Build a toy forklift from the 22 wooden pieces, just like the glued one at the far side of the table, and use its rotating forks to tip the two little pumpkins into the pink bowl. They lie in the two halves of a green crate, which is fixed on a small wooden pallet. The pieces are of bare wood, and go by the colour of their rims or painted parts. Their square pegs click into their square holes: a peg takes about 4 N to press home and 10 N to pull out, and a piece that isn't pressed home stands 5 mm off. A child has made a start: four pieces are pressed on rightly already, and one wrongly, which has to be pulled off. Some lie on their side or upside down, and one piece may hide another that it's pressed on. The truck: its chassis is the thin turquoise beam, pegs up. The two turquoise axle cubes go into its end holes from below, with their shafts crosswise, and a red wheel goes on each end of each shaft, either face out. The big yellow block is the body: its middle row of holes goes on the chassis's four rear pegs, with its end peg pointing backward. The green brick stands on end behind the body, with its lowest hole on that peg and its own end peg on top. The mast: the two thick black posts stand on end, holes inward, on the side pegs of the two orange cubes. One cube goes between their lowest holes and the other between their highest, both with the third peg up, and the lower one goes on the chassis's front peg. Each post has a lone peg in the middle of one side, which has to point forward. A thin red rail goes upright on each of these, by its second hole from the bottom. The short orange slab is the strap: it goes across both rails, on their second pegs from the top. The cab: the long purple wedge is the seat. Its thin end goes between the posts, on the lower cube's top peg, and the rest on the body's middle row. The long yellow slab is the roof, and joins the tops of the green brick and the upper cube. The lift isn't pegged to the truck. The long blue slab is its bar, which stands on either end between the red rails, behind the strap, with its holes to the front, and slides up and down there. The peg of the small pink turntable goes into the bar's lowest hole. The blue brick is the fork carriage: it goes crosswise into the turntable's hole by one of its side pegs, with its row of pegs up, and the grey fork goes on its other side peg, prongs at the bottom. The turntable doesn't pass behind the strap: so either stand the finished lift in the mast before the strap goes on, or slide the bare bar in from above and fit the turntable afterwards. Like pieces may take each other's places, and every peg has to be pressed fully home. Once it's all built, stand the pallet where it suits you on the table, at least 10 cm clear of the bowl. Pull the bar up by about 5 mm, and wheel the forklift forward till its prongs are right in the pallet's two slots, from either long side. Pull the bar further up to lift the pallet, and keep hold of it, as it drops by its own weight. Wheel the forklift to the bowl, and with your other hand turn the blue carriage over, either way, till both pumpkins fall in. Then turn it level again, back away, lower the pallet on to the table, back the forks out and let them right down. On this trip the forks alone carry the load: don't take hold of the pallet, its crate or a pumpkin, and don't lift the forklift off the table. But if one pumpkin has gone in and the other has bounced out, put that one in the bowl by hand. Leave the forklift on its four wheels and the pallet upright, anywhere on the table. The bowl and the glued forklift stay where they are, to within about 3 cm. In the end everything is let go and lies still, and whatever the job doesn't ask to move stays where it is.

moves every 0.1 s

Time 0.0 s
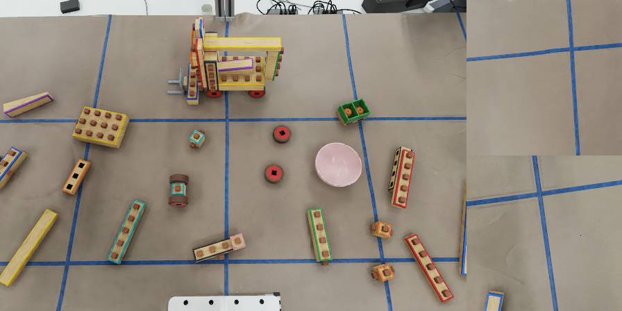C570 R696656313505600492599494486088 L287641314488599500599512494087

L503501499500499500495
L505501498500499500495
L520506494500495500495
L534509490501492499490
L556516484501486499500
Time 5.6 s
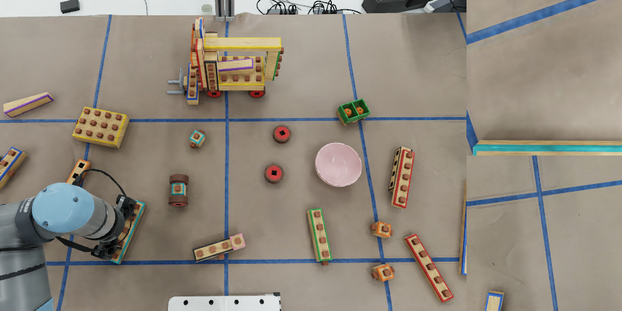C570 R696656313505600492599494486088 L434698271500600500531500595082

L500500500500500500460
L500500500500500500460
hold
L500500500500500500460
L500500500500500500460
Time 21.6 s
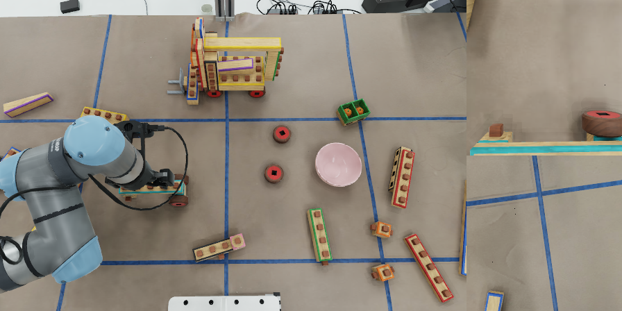C570 R696656313505600492599494486088 L450686296504600503600496503077

L499502499
L499502500
hold
hold
hold
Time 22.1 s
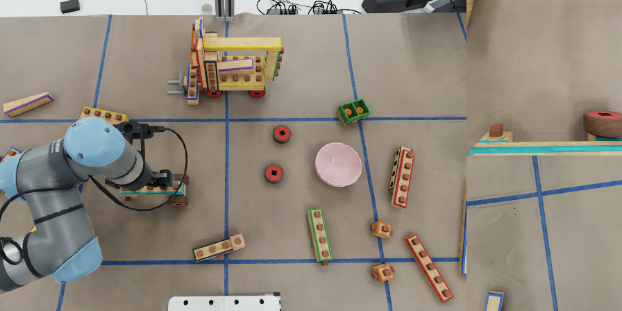C570 R696656313505600492599494486088 L450687296504600502600496503077

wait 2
L500500500
L500501500
L500503500
L500505501
L500506500
L501507500
L500506500
L500505500
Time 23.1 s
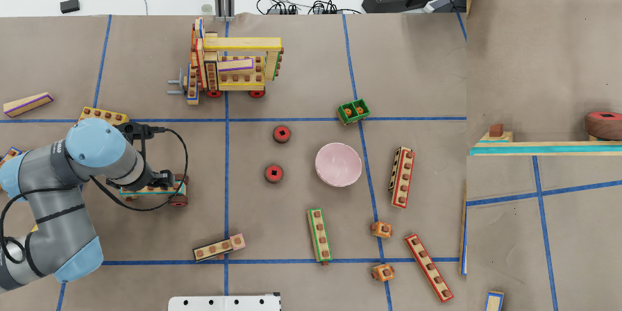C570 R696656313505600492599494486088 L450688296504600502600496503077

L500503500
L500502500
hold
hold
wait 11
R497500500500499500480
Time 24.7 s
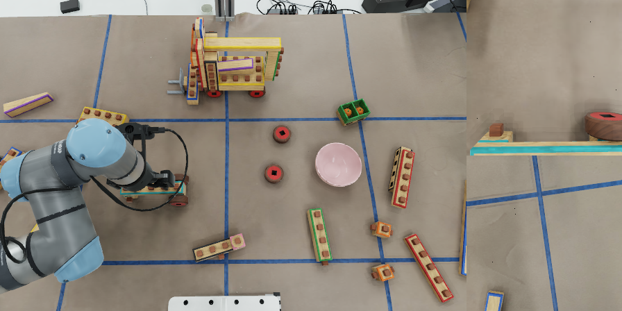C570 R696656313505600492599494486088 L450688297504600502600496503077

R494501500500498500480 L500500500
R479504499500494500480 L499502500500500497490
R464507499500490501490 L499503500500500495490
R441511498500483501491 L499503500500500494490
R421514498500477501500 L498503500500500495490
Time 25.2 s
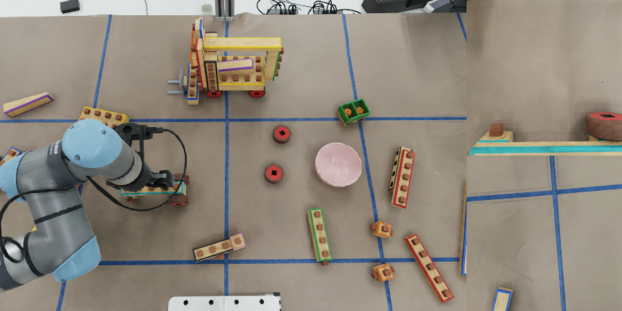C570 R688657313505600492600495494068 L450689297507600502600493503077

R405517498501473502500 L498502500500500497490
R395519497501470502500
R390520497501468502500
R387521496501467502500
R385521496501467502500
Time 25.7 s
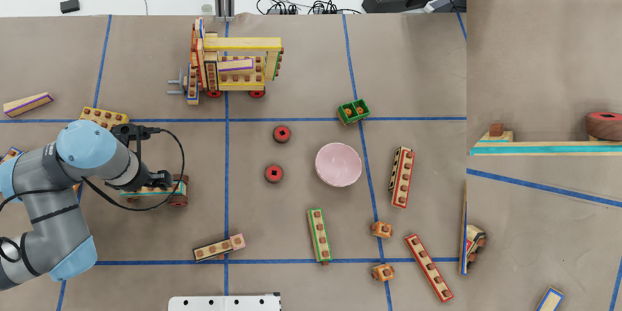C570 R661662312505600494598496521068 L450689297509600502600491503077

R384521496501467502500
R383520496500467503500
R383520496500467503500
R383520496500466503500
R383520496501466502500
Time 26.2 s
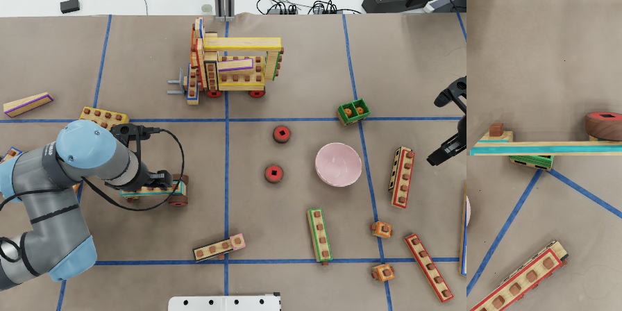C570 R627669311505600496585498553068 L450689297509600502600491503077

R384521496501466502500
R384521496501467502500
R384521496500467502500
R384521496500467502500
R384521496500467502500
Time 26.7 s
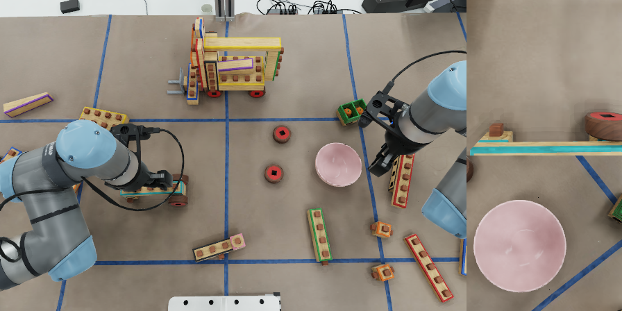C570 R592675310503600498562499579068 L450689297509600502600491503078

R384521495500467502500
R385521495500467502500
R385521495501467502500
R392520496501469502500
R398519496501471502500
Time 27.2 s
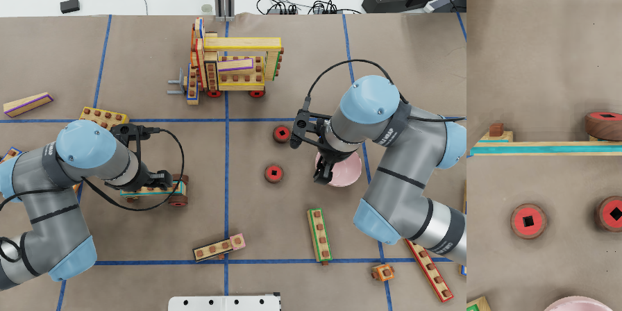C570 R555682309501600500528500596068 L450689297509600502600491503078

R419515497500477501500
R437511497500482501500
R459507498500488501500
R476504499500493500500
R487502499500496500500
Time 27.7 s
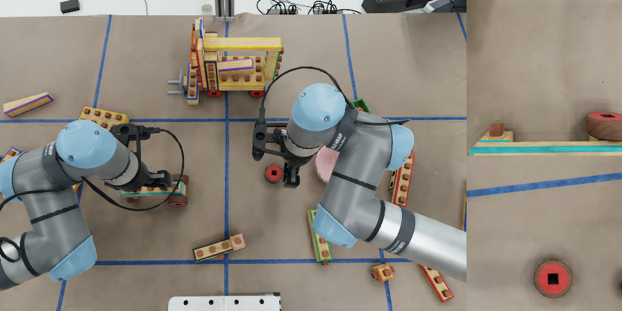C570 R537685309500600500511500599068 L450689297509600502600491503078

R493501499
R497501499
R498501500
hold
hold
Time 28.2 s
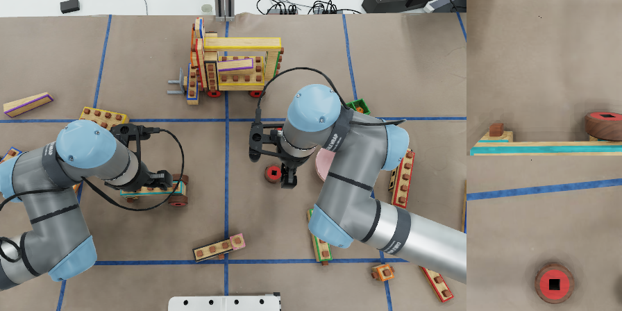C570 R536685308501600500510500600068 L450689297509600502600491503078

hold
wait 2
R497506500 L500500500500500500514
R494511500 L500500500500500500505
R487525500 L500500500500500500505
R482538501 L500500500500500500505
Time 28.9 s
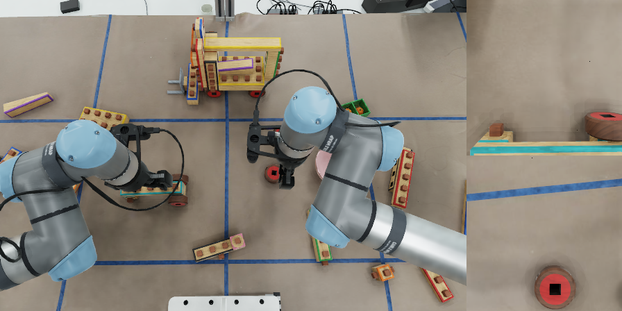C570 R535687309501600500510500600068 L450689297509600502600491503078

R484541501 L499492500500500500505
R487541501 L499483500
R492531500 L499479500500495500500
R495522500 L499476499499490499500
R497513500 L499481499498473499500
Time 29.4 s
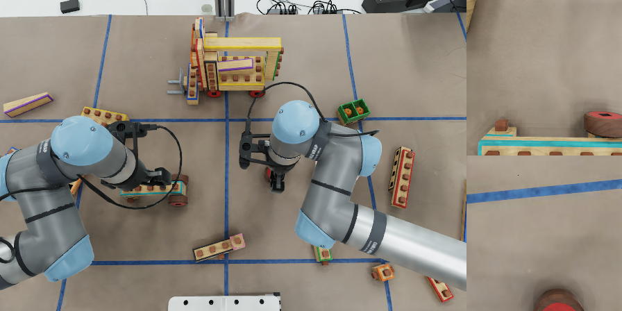C570 R531699309501600500510500600068 L449686297509600502599491507082

R499507500 L499486499497459499500
R499503500 L499491499495441500465
L499494500494427500465
L499495500493418500465
L500495500492413499490
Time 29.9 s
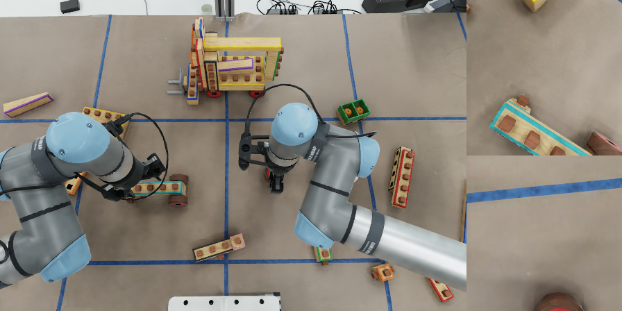C570 R531700309501600500510500600068 L448683296507600502577493563064

L501495500493415499476
L501495500493418499490
L501496500494432499500
L501496500495446499500
L502497500497464499500
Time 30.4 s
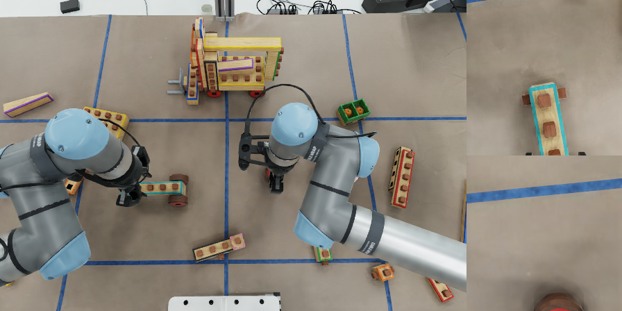C570 R531700309501600500510500600068 L448683296506600501511499599047

L502497500498478499500
L502497500499489500500
L502498500500495500500
L502498500
L503498500
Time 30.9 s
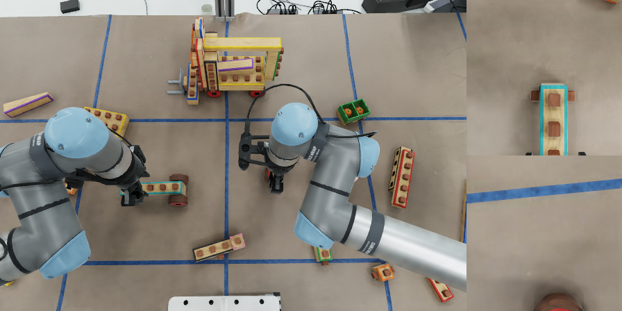C570 R531700309501600500510500600068 L447682296506600500497500600047

L502498500
L502498499
hold
hold
hold
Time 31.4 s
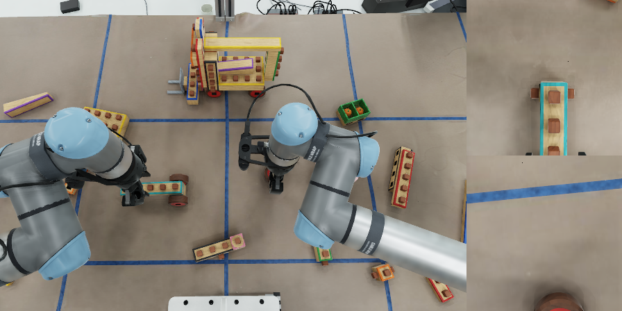C570 R531700309501600500510500600068 L448682296506600501497499600047

hold
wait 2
R500500500500500500460 L500508501
R500500500500500500460 L501515501
R500500500500500500460 L502524501
L502532501
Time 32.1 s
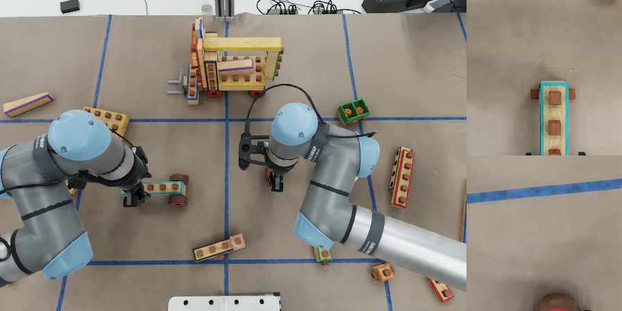C570 R531700309501600500510500600054 L448684296506600501497500600047

R500500500500500500460 L502530501
R500500500500500500460 L501526501
R500500500500500500460 L500518501
R500500500500500500460 L500511501
L500506501
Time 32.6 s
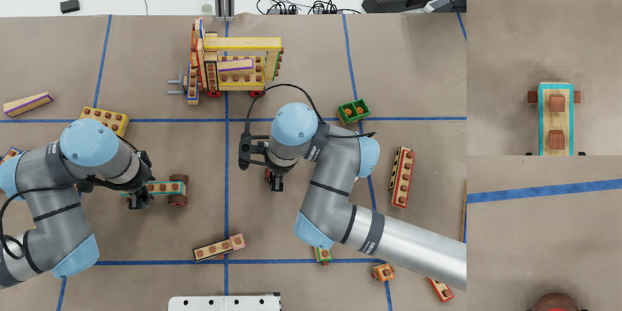C570 R531700309501600500510500600051 L449691296506600501497500600047

L500503500
hold
hold
hold
hold
hold
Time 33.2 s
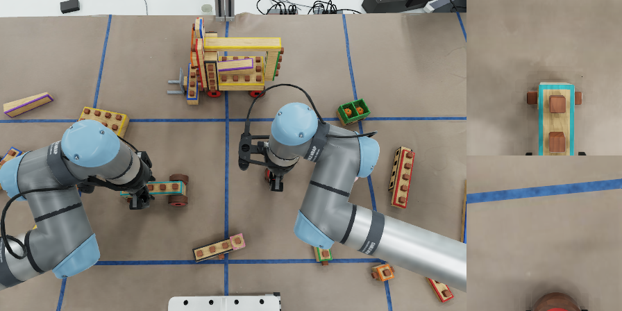C570 R531700309501600500510500600051 L449692296506600501497499600047

R500494500 L500499500500500500460
R500487500 L500499500500500500460
R499477498500500502490 L500499500500500500460
R499469496500500503490
R496468486501499511490 L500499500500500500463
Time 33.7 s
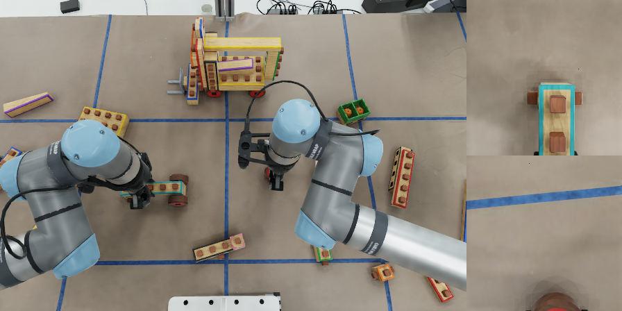C570 R530695308499600500510500600051 L449692296506600501497500600032

R493468477501498517490 L500499501500500500468
R488466464501497527490 L500492501500500500468
R483463454502496535490 L500484501500500500468
R480460444502495540490 L503473501500498499490
R478457438502494544490 L506465500500495498490
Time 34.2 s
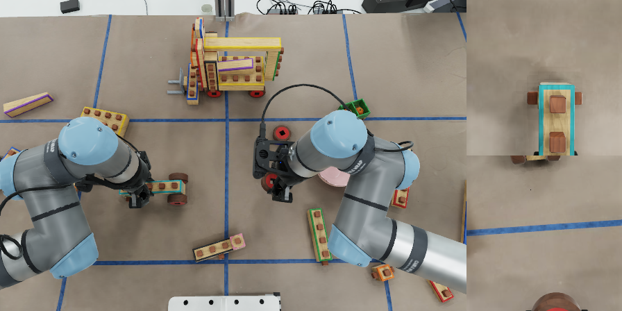C570 R526685298471596501506501600051 L449689296506600501497500600032

R479457438502494544490 L517468499499485493490
R480457439502494543490 L528473499499476488490
R484464449501495536490 L543480498496463482490
R488470458501496529490 L555485498494454477490
R493480472500498519490 L564488497489447474490
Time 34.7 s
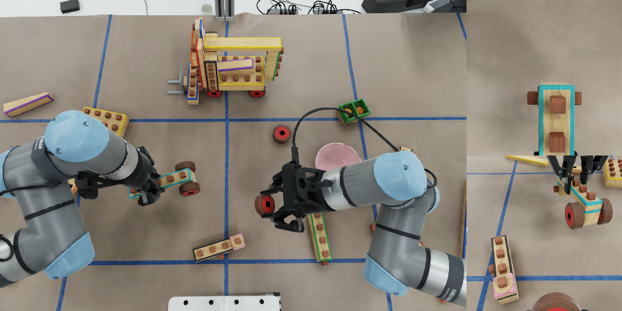C570 R520674282436576500500500600051 L458681296519598503469504595032

R497489482500499512490 L569491495484443472490
R499495490500500506490 L573491495479442470490
R500498495500500503490 L574491494475442469490
R500500497 L574491494470444469490
R501501498 L574491494466446469490
